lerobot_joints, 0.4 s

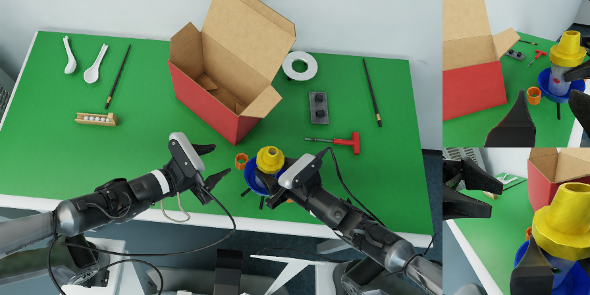R joints 40 61 -15 -24 -21 24, 214 -92 165, 62 68 -38, 71 -70 -8, 46. L joints -53 67 -27 -2 -13 4, 209 22 198, 54 -74 -39, -82 -57 -5, 56. Camera -30 1 861, 38 2 -93, 7 -100 0
{"right_j1.pos": 39.5, "right_j2.pos": 60.6, "right_j3.pos": -14.7, "right_j4.pos": -23.6, "right_j5.pos": -20.7, "right_j6.pos": 24.5, "right_grip.pos": 46, "left_j1.pos": -52.9, "left_j2.pos": 66.9, "left_j3.pos": -27.2, "left_j4.pos": -1.6, "left_j5.pos": -13.1, "left_j6.pos": 4.1, "left_grip.pos": 56}

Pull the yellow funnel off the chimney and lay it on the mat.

{"right_j1.pos": 39.9, "right_j2.pos": 75.3, "right_j3.pos": -21.6, "right_j4.pos": -28.8, "right_j5.pos": -34.4, "right_j6.pos": 20.4, "right_grip.pos": 1, "left_j1.pos": -52.9, "left_j2.pos": 66.9, "left_j3.pos": -27.2, "left_j4.pos": -0.5, "left_j5.pos": -13.1, "left_j6.pos": 3.3, "left_grip.pos": 56}
